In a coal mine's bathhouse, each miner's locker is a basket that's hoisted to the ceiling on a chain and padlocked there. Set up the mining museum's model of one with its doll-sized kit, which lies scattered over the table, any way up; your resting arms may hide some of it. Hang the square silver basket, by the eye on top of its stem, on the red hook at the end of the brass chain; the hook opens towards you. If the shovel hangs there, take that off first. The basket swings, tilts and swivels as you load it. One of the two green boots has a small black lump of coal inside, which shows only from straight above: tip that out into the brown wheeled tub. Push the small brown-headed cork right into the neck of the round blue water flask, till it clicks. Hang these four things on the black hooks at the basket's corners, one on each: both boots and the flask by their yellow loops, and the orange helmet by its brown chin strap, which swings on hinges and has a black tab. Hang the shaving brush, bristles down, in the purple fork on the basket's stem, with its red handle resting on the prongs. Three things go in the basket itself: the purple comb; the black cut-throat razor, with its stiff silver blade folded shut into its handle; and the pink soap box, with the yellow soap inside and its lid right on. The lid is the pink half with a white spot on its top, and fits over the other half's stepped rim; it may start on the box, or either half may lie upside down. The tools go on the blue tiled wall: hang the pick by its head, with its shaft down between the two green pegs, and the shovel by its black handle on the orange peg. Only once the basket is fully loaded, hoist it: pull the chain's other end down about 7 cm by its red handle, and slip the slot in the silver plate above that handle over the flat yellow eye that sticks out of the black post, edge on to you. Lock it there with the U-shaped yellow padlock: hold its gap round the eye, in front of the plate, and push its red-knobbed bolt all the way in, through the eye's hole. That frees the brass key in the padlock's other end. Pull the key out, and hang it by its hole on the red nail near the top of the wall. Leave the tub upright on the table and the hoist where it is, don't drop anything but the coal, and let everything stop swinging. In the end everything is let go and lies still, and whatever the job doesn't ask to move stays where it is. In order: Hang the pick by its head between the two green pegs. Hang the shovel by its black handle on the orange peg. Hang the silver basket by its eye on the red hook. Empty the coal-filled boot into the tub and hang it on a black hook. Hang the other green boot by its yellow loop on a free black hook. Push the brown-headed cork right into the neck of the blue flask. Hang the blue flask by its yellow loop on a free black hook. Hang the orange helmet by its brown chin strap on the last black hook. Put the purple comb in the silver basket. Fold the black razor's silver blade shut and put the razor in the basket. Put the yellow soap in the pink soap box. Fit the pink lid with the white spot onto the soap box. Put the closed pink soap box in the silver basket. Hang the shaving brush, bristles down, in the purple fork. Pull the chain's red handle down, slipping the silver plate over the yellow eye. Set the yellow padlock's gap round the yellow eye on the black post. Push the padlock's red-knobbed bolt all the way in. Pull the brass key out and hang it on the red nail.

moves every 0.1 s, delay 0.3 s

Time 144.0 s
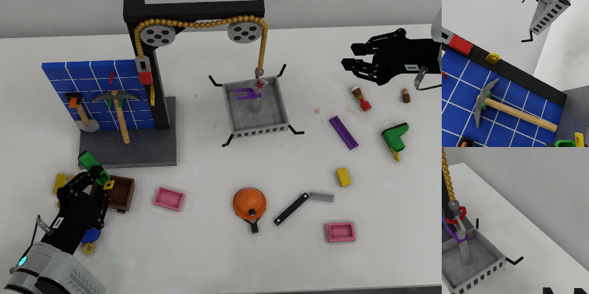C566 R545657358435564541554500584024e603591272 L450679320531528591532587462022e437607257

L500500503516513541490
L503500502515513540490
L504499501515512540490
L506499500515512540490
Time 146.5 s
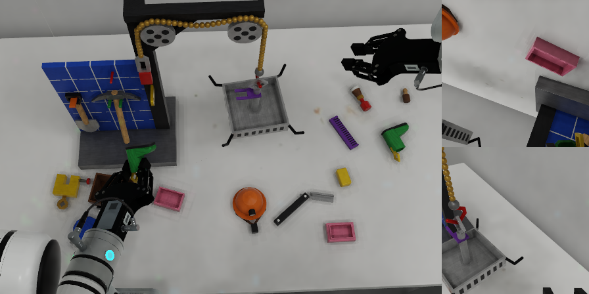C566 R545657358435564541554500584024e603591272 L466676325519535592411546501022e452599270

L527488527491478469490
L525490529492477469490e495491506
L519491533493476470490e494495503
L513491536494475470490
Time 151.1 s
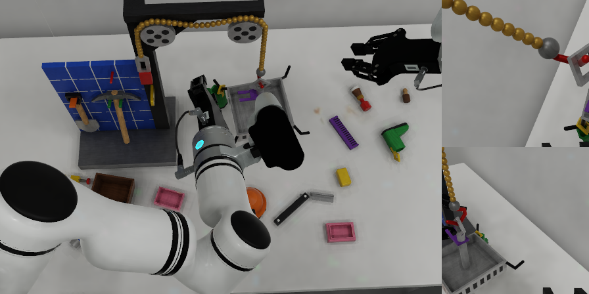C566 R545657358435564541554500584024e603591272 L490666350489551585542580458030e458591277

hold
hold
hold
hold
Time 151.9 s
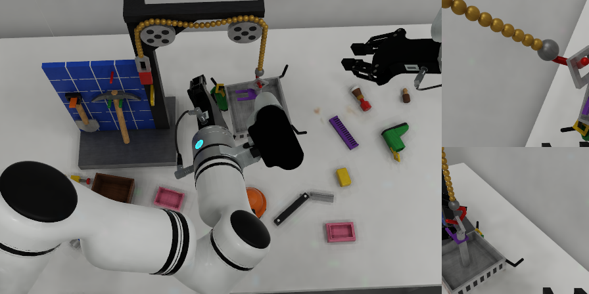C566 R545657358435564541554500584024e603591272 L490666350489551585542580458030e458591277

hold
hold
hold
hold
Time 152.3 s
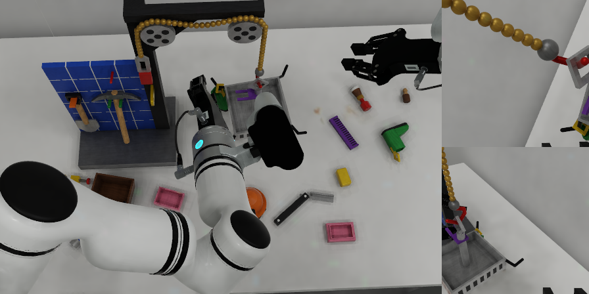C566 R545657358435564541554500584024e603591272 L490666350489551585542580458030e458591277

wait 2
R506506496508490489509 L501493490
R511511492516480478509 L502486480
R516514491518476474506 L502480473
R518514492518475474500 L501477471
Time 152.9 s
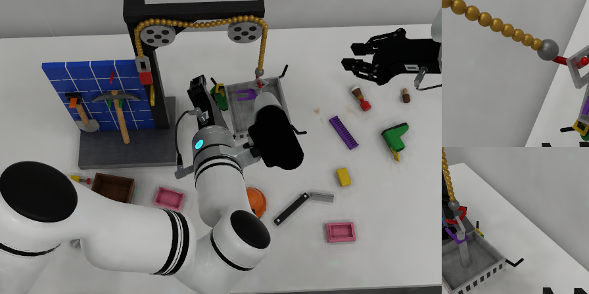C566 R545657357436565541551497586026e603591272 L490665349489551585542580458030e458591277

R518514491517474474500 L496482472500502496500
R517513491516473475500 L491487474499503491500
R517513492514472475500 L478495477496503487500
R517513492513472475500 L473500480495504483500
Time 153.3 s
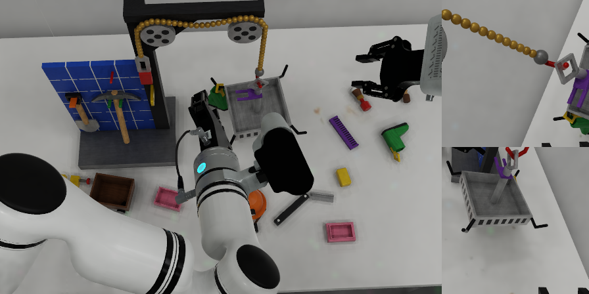C566 R551663353448576538505458591033e606589272 L492658337491551585544579457030e452589278

R515512492512470476500 L467504481494505481500
R515512492511469477500 L466505481493505481500
R516512492510469477500 L464505481492505482500
R515512492509468477500 L464504481491505482500
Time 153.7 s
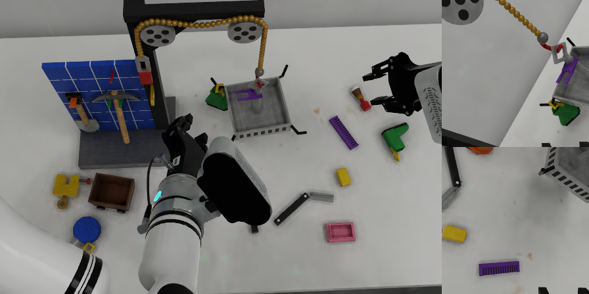C566 R556669350458584536459448575033e607587272 L486657328507556583557566451030e437586277

R515512492507467478500 L464504481490505483500
R515512492506467478500 L464505481490505484500
R516512492505467479500e497488510 L462506481490505485500
R515512492504466480500e496488511 L461508479489506486500
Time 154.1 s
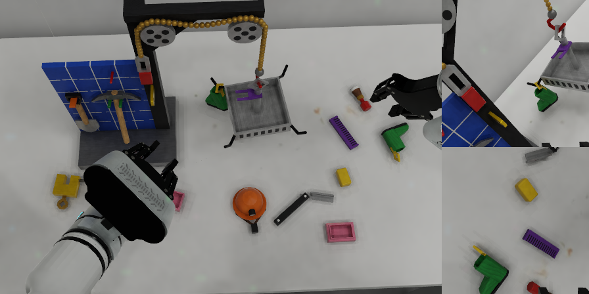C566 R562674346471590532416460537033e607584274 L475660319531560574569539439030e413576269

R515510494502466481500 L465507480490506488500
R515510494501466480500 L469507481491506490500
R508506496501481489500 L483504489496505496500
R500502499500495497500 L495499499501504501500
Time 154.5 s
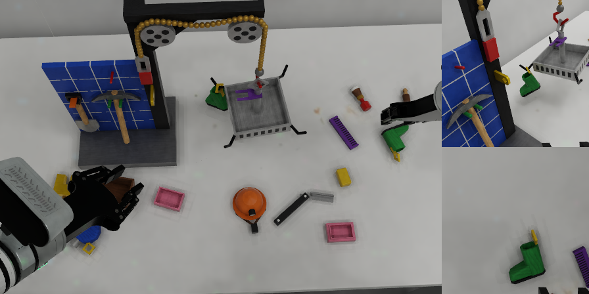C566 R568680342484595527402487487033e606581277 L463662310552559562573509432030e398566256

L502497502
L501498501
hold
hold
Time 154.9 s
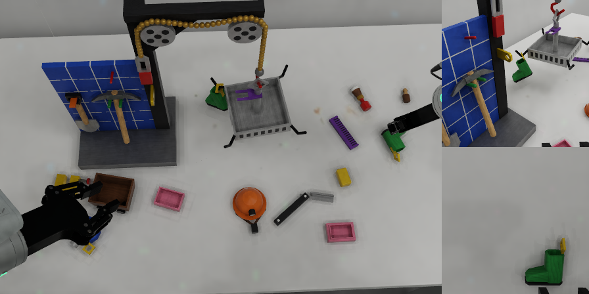C566 R571682341490596525406500465033e604580279 L457663306558559556570500428030e397564255

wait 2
R502508495
R503516490
R504521487
R502518490
R502512494
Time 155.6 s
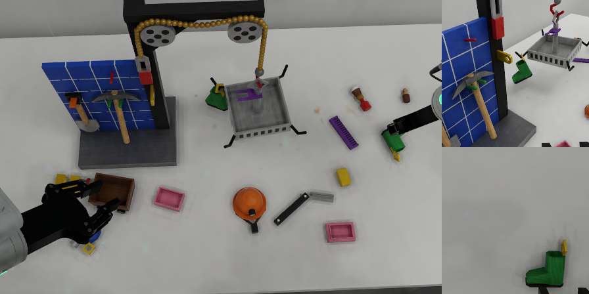C566 R571684340491596525406500465033e604581279 L457663306558559556569500428030e397563255

R501511497
R500511498
R500510498
R500506499
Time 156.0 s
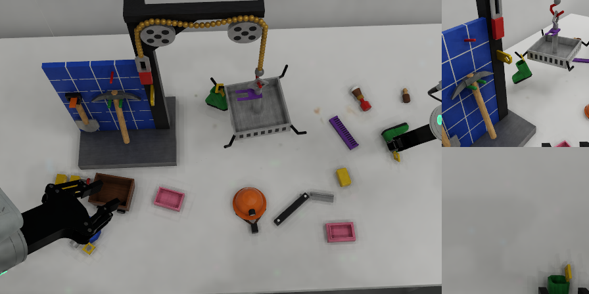C566 R573690337491596525406500465033e604584277 L457663306558559556569501428030e397563255

R500506500
R499507501
R498507501
R498507501
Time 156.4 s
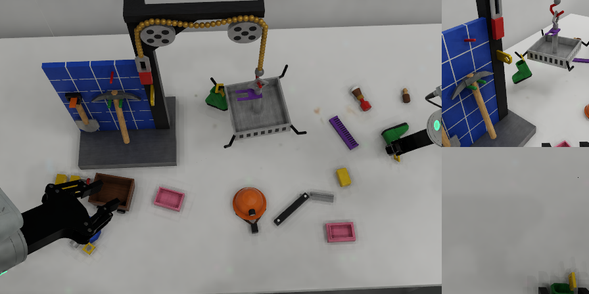C566 R573693336491596525406500465033e603586277 L457663306558559556569501428030e397563255

R498504501
R498501501
R499500501500499501477
R499500501500499500477
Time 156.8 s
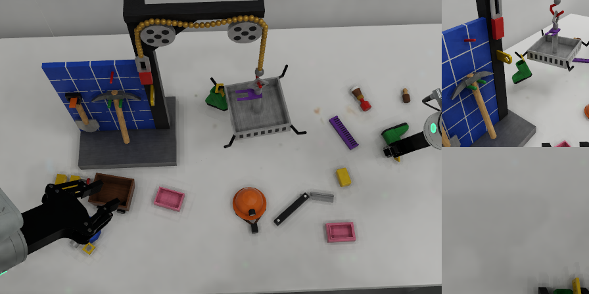C566 R573696336491596525406500465033e601588277 L457663306558559556569501428030e397563255

R499500501500501500485
R499500501500500500489
R500500500500500500489
R500500500500500500489
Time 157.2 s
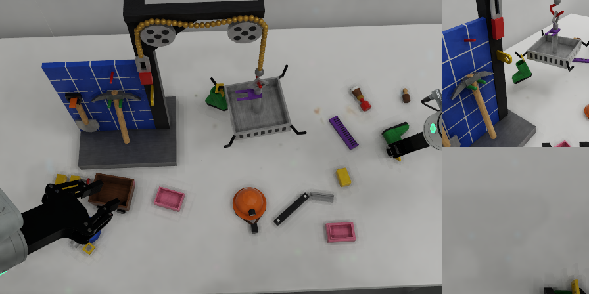C566 R572696337491596525407500464022e601588277 L457663306558559556569501428030e397563255

hold
hold
hold
hold
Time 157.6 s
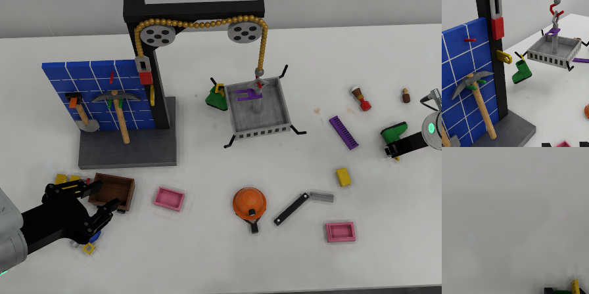C566 R572696337491596525407500464022e601587277 L457663306558559556569501428030e397563255

hold
R500489500
R499478501500501501490
R498475505502506503490
R495478508504511505490
R488484511506517509490
R483487515508523512490
R478489516509524515490
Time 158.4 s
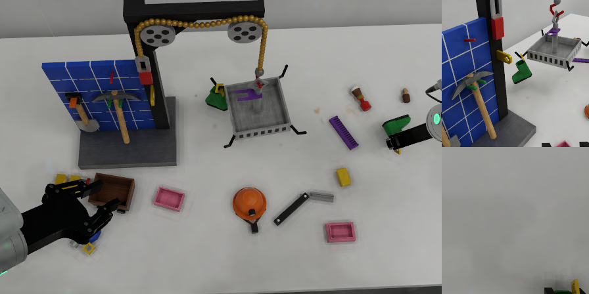C566 R570689337489596526405497470022e604585276 L457663306558559556569501428030e397563255

R476491515509524517490
R475492514507524519490
R474492513507523520490e495522482
R474491514506523521490
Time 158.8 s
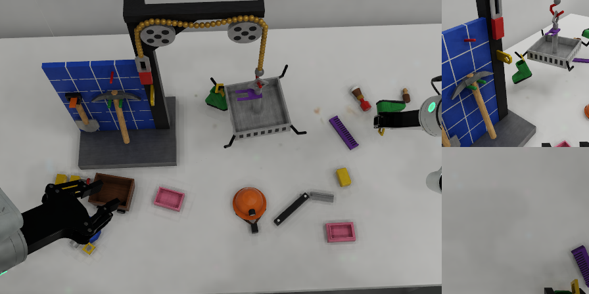C566 R562683344481588543403476506022e607588271 L457663306558559556569501428030e397563255

R474491514506522521490
R473491514505521523490
R472493512505520525490
R474492514504520526490
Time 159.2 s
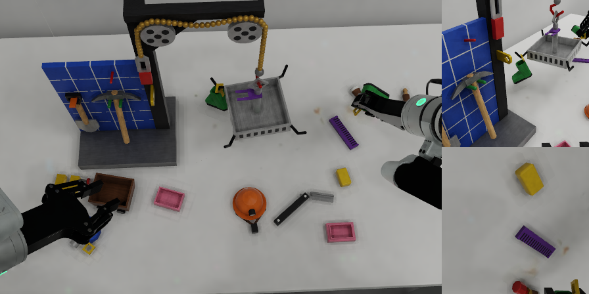C566 R552678351474577558422448535022e604598263 L457663306558559556569501428030e397563255

R473492513503519527490
R473491514503518528490
R473491514503517528490
R473491514502515529490
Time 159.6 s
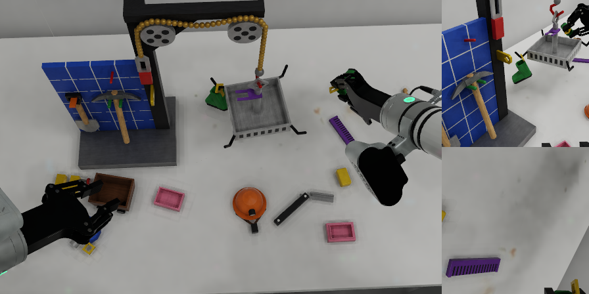C566 R543675356468565569453426548022e597608255 L457663306558559556569501428030e397563255

R472490514502514530490
R476489515502513529490
R475489514502511529490
R486493509502506517490
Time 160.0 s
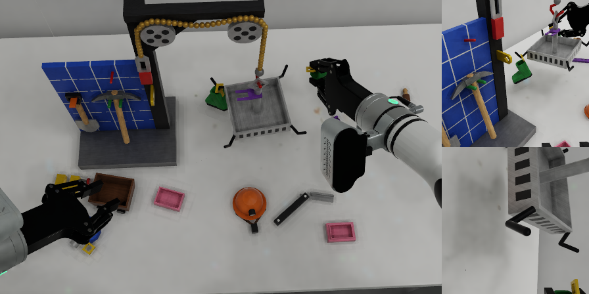C566 R533672362462549578498415552022e587613251 L457663306558559556569501428030e397563255

R497495504502502504490
R501498501
hold
hold
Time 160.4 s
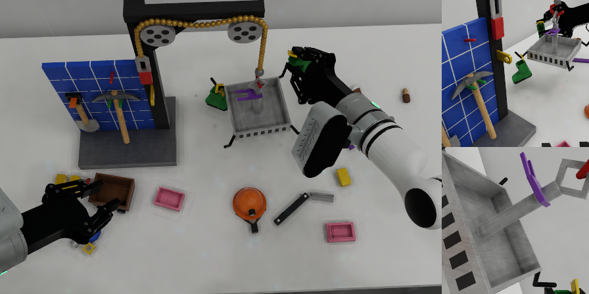C566 R526668365459536584530418550022e583613255 L457663306558559556569501428030e397563255

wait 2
R498503497
R496506495
R495507493500499499490
R494507492
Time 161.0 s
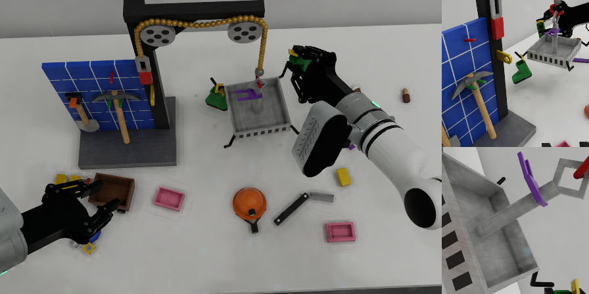C566 R526668365459536584530418549022e582613254 L457663306558559556569501428030e397563255

R497504496
R497505497
R497505497
R496505496
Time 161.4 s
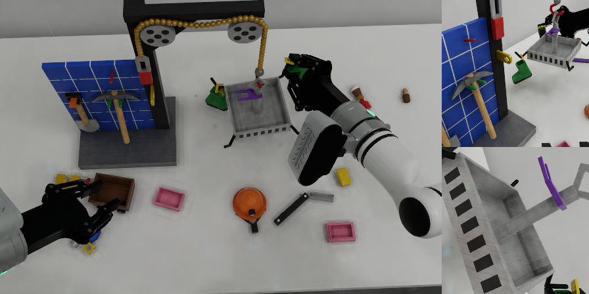C566 R525671363459536584529418549022e582614254 L457663306558559556569501428030e397563255

R496504497
R497505497
R496505497
R497502498
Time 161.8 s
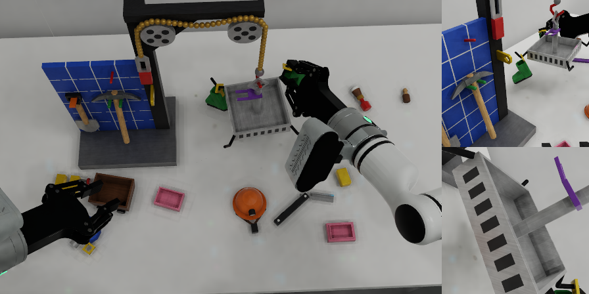C566 R524673362459536584529418550022e581614253 L457663306558559556569501428030e397563255

R497500499
R498499500
hold
hold
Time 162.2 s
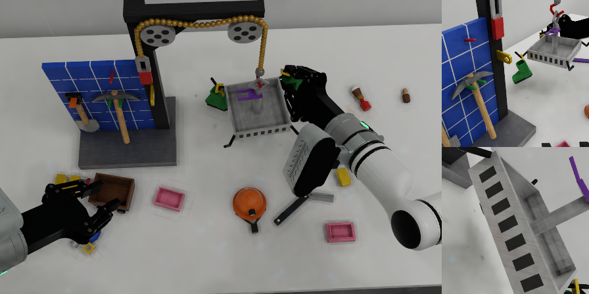C566 R523675361459536584529418550022e580614254 L457663306558559556569501428030e397563255

hold
R500500500500500500514
R500500500500500500508
R500500500500500500505
hold
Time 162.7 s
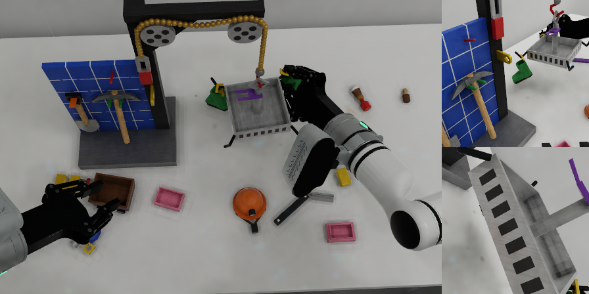C566 R523675361459536584529418550023e580614254 L457663306558559556569501428030e397563255

hold
hold
R502497494
R504495489
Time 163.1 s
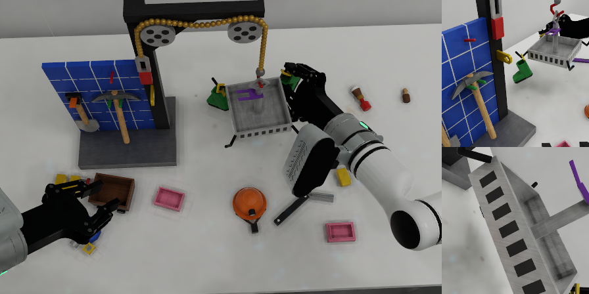C566 R523675361459536584529418550030e580614253 L457663306558559556569501428030e397563255

R508497488
R507500493
R506499495
R505498495
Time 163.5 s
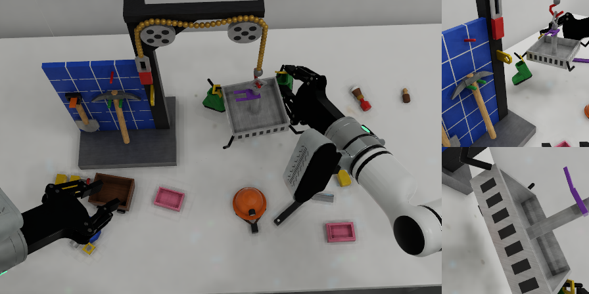C566 R523673358459536584529418549029e581615250 L457663306558559556569501428030e397563255

R506499494
R506499494
R506499494
R506499495
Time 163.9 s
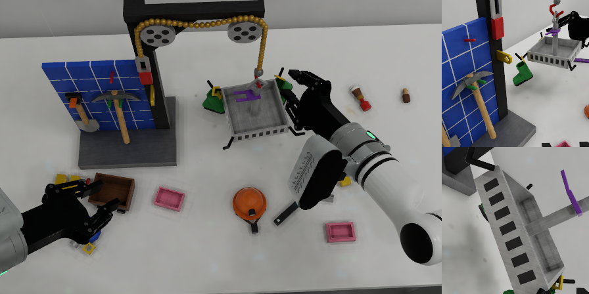C566 R524672355459536584529418549029e582616246 L457663306558559556569501428030e397563255

R505500497
R504501499
R503501500
R503501500
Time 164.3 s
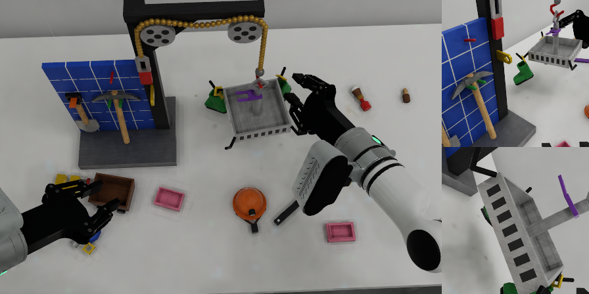C566 R525671353459536584529418549029e584616243 L457663306558559556569501428029e397563255

R502501500
R502501500
hold
hold
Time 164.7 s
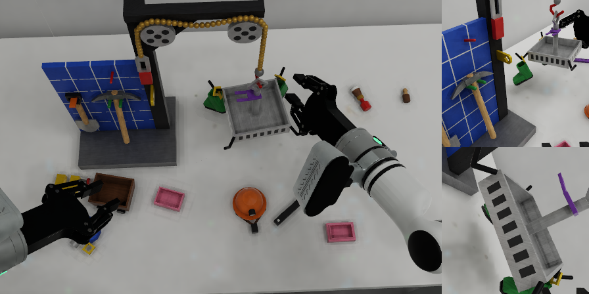C566 R526671353459536584529418549029e584616243 L457663306558559556569501428029e397563255

hold
hold
hold
hold
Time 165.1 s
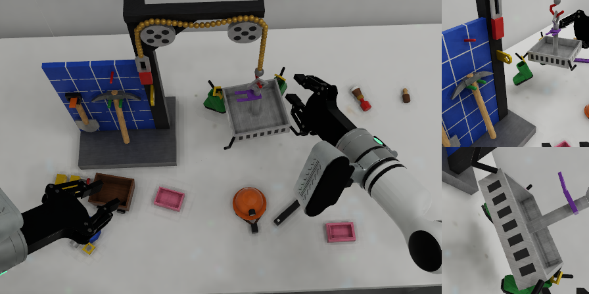C566 R526671353459536584529418549029e584616243 L457663306558559556569501428029e397563255

R511496502495501505500
R522493505491502509500
R536488509487503513500
R542488510483504516500
R548491511480507515500
